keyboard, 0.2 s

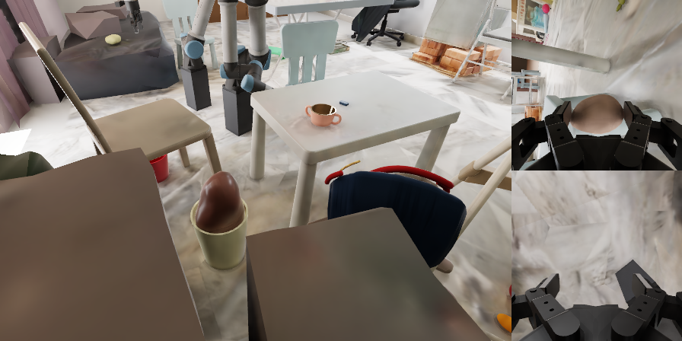R -704 401 1820, 2 100 1, -3 -1 100, 85. L 193 692 1396, 85 52 12, -47 84 -28, 61. Camera 1009, -1 64 77, 100 1 0

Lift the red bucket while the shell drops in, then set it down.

R> a26 s29 k2 q4 j1 L> x40
